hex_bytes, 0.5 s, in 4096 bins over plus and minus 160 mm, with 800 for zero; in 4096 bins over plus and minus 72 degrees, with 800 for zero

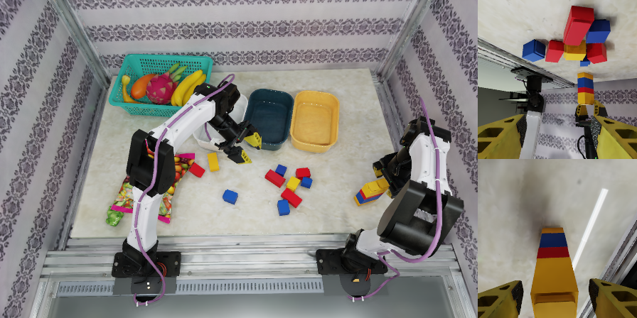R 417 826 369, -2 100 -3, 30 -3 -95, 54. L 25 784 454, 65 65 -39, 50 1 87, 52. Camera 939, -2 87 49, 100 2 0

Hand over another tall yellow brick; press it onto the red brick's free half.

8237DB61281B81080069F8008008008008008006F9
